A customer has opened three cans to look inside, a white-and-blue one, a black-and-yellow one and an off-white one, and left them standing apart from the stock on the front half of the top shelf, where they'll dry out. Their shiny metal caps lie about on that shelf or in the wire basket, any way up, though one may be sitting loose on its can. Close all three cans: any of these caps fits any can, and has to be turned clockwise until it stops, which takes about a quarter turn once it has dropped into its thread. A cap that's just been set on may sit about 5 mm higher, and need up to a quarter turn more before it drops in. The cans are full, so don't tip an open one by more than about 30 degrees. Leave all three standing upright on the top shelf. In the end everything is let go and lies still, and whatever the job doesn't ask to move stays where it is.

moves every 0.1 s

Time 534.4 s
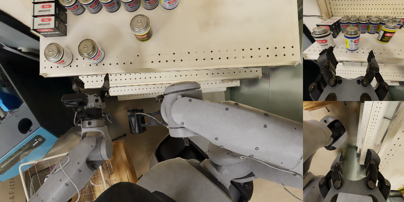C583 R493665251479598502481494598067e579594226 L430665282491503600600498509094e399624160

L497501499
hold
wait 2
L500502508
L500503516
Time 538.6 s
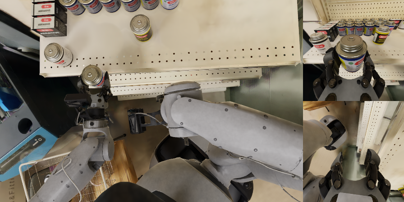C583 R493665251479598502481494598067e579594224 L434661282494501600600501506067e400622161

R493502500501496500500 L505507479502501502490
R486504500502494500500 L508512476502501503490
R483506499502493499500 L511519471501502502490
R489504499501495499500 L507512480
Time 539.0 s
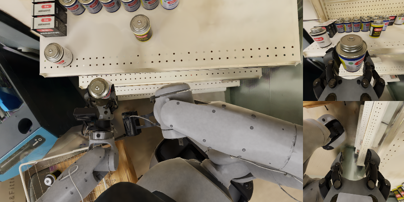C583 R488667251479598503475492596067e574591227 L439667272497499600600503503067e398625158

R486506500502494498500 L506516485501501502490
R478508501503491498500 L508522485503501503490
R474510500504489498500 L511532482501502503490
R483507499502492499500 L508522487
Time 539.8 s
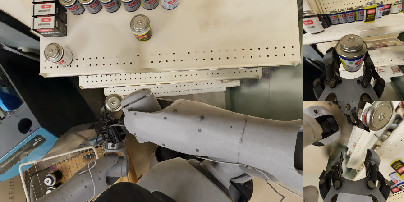C583 R472672251480598507452484587067e557586233 L446686261500496600599510500067e396637164

R483508498502493498500 L507522492501501504490
R478509499503491498500 L508526491503501505490
R475511499504489498500 L511535488501501504490
R484508499502492499500 L508524492e507514514
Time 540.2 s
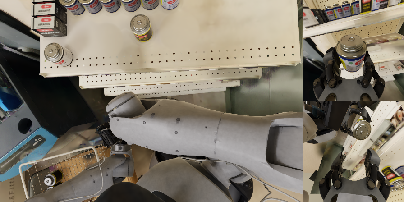C583 R464674252480598509443481580067e549586235 L449696258502494600599516499067e398644169

R481512498502491498500 L503509497e508499511
R474515499504489498500
R474517498503489498500 L499496501
R484519499502493498500 L499497500
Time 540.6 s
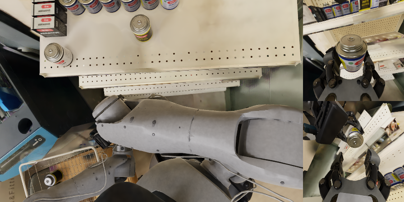C583 R455679252479597511432478570067e539586238 L450699257502495600599516499067e399644172

R492520500501497499500 L499497500
R495518499 L499498500e505493506
R498515499499498498500 Le506493506
R498513499
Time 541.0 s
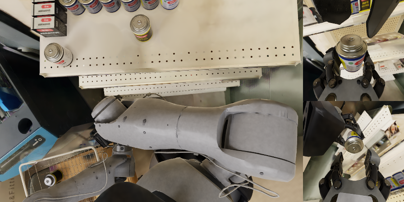C583 R452685252479597511431477569067e534587239 L450698257502494600599516499067e400643173

R498510499
R499508500
R499507500501499499500
R499507500
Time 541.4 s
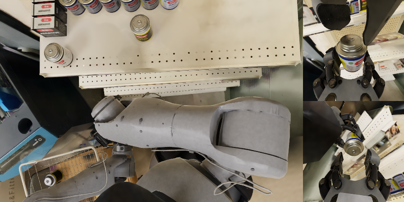C583 R451688252480597512430477568067e532588240 L450698257502494600599516499067e401642173

R499508499
R499508499 Le504496505
R500505499 Le504496504
R501503499
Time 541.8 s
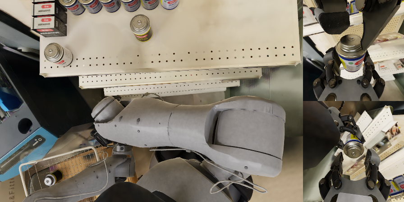C583 R450689252480597512430477568067e530588241 L450698257502494600599516499067e401641174

R501502499
R501502499
R501502499
R501502499
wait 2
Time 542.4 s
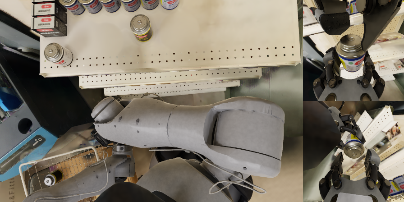C583 R450690252480597512430478568067e530588240 L450698257502494600599516499067e401641174

hold
hold
R501501501
R502501502
R502501501
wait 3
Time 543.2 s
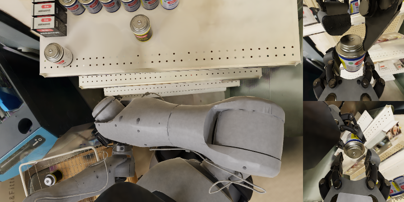C583 R451690252481597512430478568067e530588241 L450698257502494600599516499067e401641174

R500500500500500500460
R500501500500500500460
R500501500500500500460
R500501500500500500460
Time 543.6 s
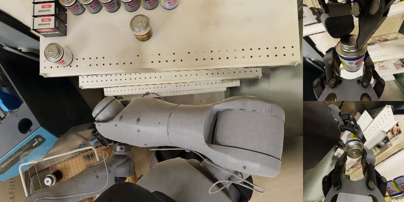C583 R451690252480597512430478568043e530588241 L450698257502494600599516499067e401641174

R500501500500500500460
R500501500500500500460
R500504501497515502490
R500504501494531503490
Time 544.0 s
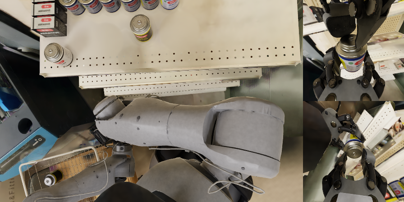C583 R451691252480597511436478574043e530588240 L449699257502495600599516499067e401641174

R501503501494537503490 L501498501
R501503501494536503490 L502496501
R501502501494536503490 L502496501
R502501501493537503490 L502496500
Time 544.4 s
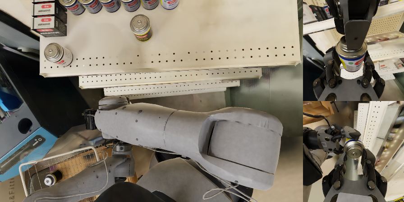C583 R450691252481597512492487599043e528587236 L449699257501495600599516499067e401641174

R502498501493536503490 L502496500
R503497501493536502490 L502497500
R502498501494536502490 L501497501
R501500501495536502490
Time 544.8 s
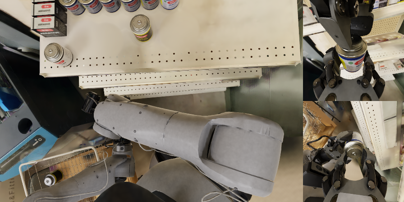C583 R450690252483598511538496592043e528587234 L450698257502494600599516499067e402641174

R500501501496536503490
R501500501496535504490
R501499501496533504490
R500500500500500500490
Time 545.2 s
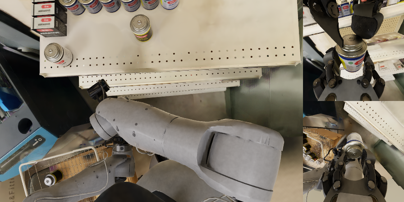C583 R450690253483598513577505564043e528586232 L450698257502494600599516499067e402641174

R500500500500500500490
R501499499498507501490
R501499500499505500490
L500502499
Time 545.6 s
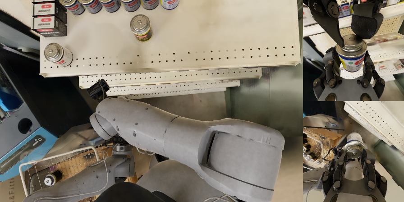C583 R450690253483598513579505562043e528586232 L450698257502494600599516499067e402641174

L499502499
L499502499
L499502499
R500500499501495499490 L499502499
R500501500502490499490 L499502500
R499503500501494500490 L499502500
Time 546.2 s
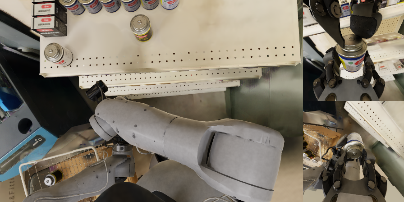C583 R450690253484598513574504567043e528586232 L450698257502494600599516499067e402641174

R500503500499500501490
R500502500496512502490
R500502500494522502490
R500502500495524501490
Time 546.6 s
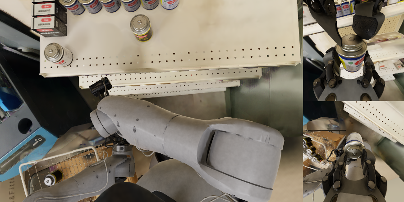C583 R450690253483598511586509550043e528587232 L450698257502495600599516499067e402641174

R500503501496522501490
R500500500500500500490 L501498500
R500500500500500500490 L501497500
R500500500499504500490 L501498500
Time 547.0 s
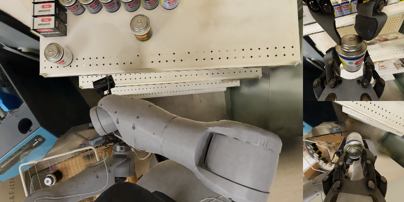C583 R450690253484598510591511541043e527587231 L450699257502495600599516499067e402641174

hold
hold
hold
R500501500500500500526
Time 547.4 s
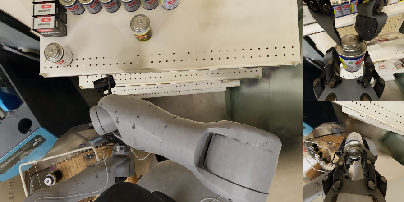C583 R450690253484598510591511540043e527587231 L450698257502494600599516499067e402641174

R500501500500500500526
R500501500500500500523
R500500500500500500506 L498504500
L498504500
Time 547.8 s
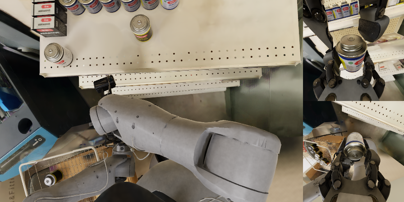C583 R450691253484598510591511540067e526587231 L450697257503493600599516499067e402641174

L498504500
L499503500
R503488499 L499502500
R507475498
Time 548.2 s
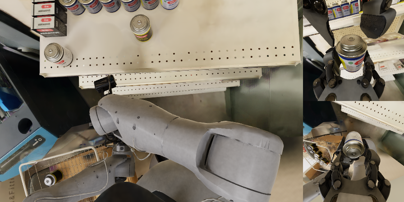C583 R451688252486598510591510540067e528586230 L450698257502494600599516499067e402641174

R515469498500499500500
R521470500499498499500e527494485
R524474500499498499500e525495483
R520481501500498499500 L496488505500500499490
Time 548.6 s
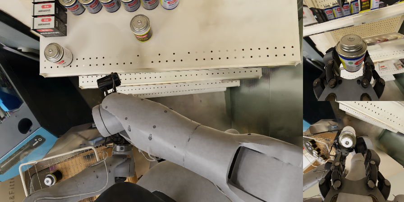C583 R459678252488599509590508542067e537584226 L449698257502495600599516499067e402640173

R517487499499498498500 L491475510499499497490
R513491499498499498500 L489463514500499497490
R510493500498499499500e505499490 L490461514500499497490
R509494500499498499500e503499487 L490461514500499497490
